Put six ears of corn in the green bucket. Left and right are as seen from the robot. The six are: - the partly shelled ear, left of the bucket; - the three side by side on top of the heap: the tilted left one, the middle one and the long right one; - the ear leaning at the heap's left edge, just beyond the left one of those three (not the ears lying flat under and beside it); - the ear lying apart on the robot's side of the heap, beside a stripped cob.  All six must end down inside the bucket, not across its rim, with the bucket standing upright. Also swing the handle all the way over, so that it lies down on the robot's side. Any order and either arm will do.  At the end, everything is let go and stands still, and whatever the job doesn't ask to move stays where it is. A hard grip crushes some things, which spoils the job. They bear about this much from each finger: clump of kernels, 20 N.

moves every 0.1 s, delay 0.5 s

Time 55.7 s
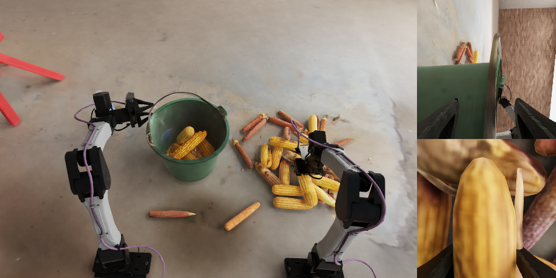C556 R602744366499598519600500506044 L445694413592514537513401505053

L500501500500500500494
L500501500500500500494
L500501500500500500494
L500501500500500500494
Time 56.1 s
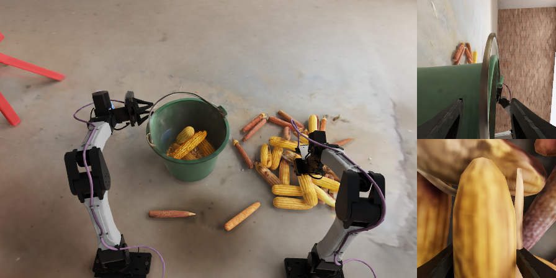C556 R602744366499598519600500506044 L445692413592513538513401503044

L500501500499500500494
L500501500499500500494
L500501500499500500494
L500501500499500500494
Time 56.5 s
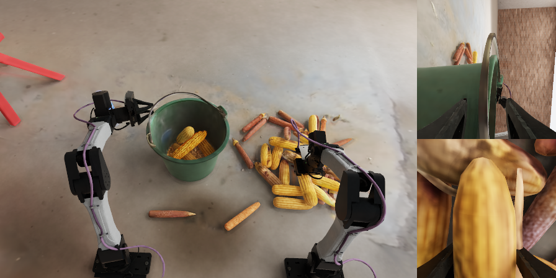C556 R602744366499598519600500506044 L445692413592513538513401503036

L500501500499500500494
L500501500500500500494
L500501500500500500495
hold
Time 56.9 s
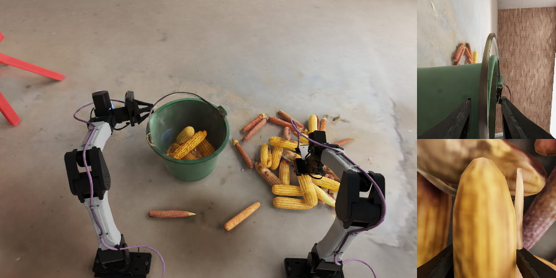C556 R602744366499598519600500506044 L445692413592513538513401503028

hold
hold
hold
R500495500 L500496501505500502500
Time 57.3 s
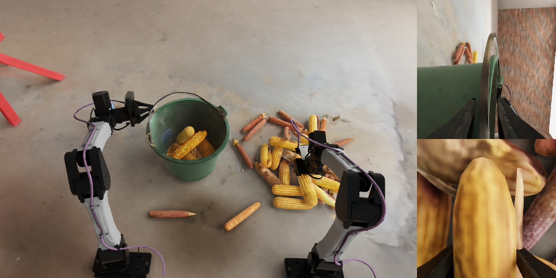C556 R602744366499598519600500506044 L445693412592513538513401503019

R499491499500499500490 L499491501510500505500
R499487498 L502474501521499510500
R499483498500498501490 L505458501530499514500
R495477498502497501490 L511442496538499517500
R491471499503495501490 L516432490543500519500
R486465500505493501490 L520428481547502521500
R483461502507492501490 L523429474549503522500
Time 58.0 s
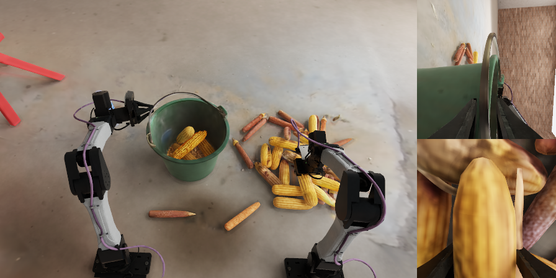C556 R602744365499598518600500506044 L445693413591513538515401500018

R474454504509489501490 L524437466549503523500
R468449504511487501490 L525448461548502524500
R461443506513484502490 L526460457547501524500
R458440506514483502490 L528468456547501524500
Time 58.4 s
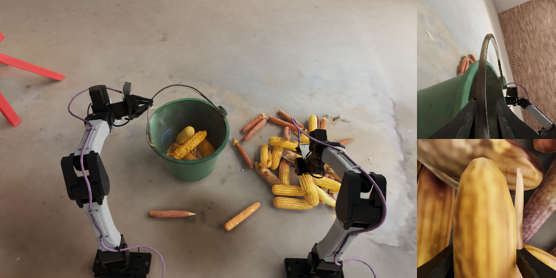C556 R602740365499599517600500506044 L447680411589515544530409471018

R455438507516482502490 L529477454547501524500
R453438507516482503490 L529483453548501525500
R450437506517481503490 L529492452548501525500
R448436506518481504490 L529498453548501525500
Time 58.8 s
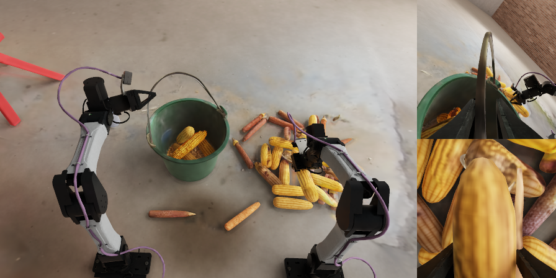C556 R594729366497597523599499516044 L455659400587511548544441433018

R446433506520481504490 L528507454548501525500
R445431506521480505490 L527513457548501524500
R443428506522480506490 L525522460548501524500
R441425507523480507490 L524527462548501524500
